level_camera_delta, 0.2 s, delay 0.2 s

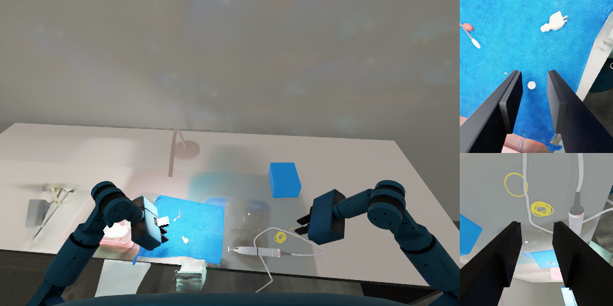R 228 665 354, -43 88 19, -39 1 -92, 29. L -234 727 354, 26 96 9, 34 0 -94, 23. Base. Camera 770, 0 69 73, 100 1 0

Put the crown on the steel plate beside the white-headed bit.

R500500500500500500501 L497504499500497500499 B500500503
